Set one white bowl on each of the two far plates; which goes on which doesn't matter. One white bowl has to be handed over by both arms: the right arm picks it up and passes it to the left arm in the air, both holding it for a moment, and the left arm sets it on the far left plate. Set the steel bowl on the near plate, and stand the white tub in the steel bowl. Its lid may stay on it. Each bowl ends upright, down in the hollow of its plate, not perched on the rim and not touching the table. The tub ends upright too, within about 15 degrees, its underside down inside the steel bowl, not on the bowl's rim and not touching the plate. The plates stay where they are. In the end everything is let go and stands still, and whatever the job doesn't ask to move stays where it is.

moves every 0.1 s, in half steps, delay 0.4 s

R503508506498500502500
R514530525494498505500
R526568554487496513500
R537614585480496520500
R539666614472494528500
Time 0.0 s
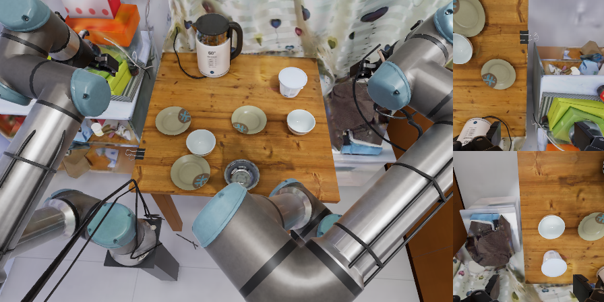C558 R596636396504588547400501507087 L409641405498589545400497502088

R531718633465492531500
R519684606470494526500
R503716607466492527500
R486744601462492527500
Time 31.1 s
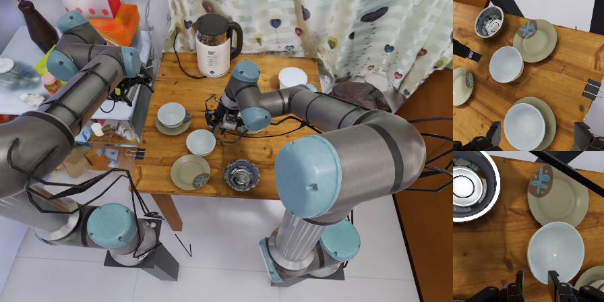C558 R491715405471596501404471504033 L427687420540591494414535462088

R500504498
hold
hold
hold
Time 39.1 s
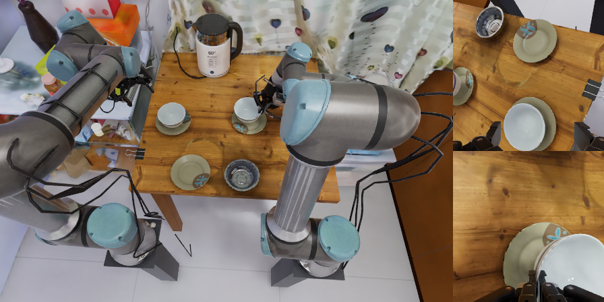C558 R534723438471596502404471504005 L427687420540591493414535462088

hold
hold
hold
R498506500
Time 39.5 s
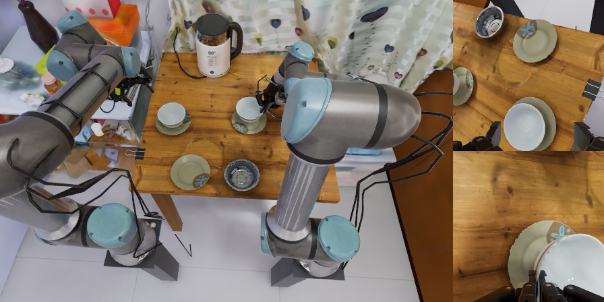C558 R536723438471596501404471504005 L427687420540591493414535462088

R498510500
R498516500
R498518500
R498520498
R498518498
R498516498
R498516498
R498514498
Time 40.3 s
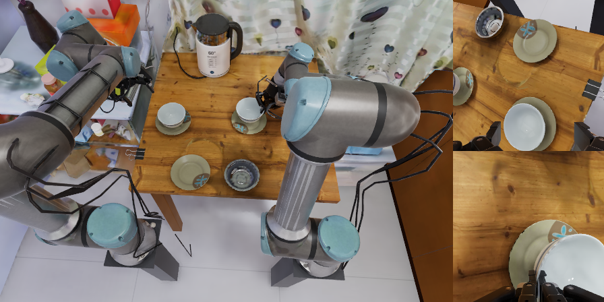C558 R536724439471596501404471504005 L427687420540591493414535462088

R498512498
R498512498
R500510498
R500510498
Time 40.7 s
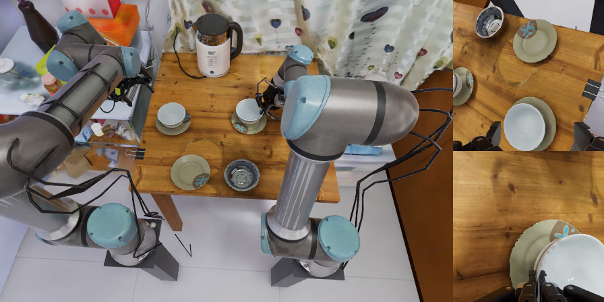C558 R536726439471596501404471504005 L427687420540591493414535462088

R500510498
R500510498
R498510498
R498510498
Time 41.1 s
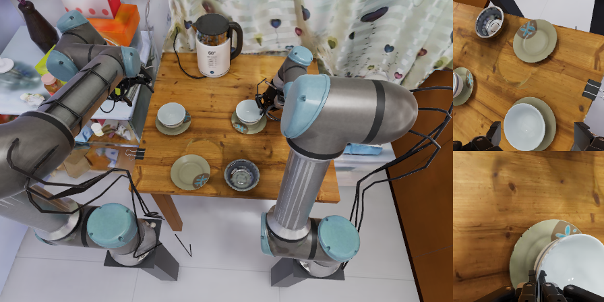C558 R536728439471596501404471504005 L427687420540591493414535462088

R498510498
R498510498
R500510498
R500508498
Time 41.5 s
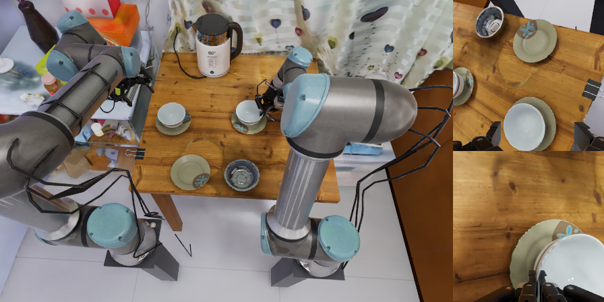C558 R536729439471596501404471504005 L427687420540591493414535462088

R500506498
R500504498
hold
hold
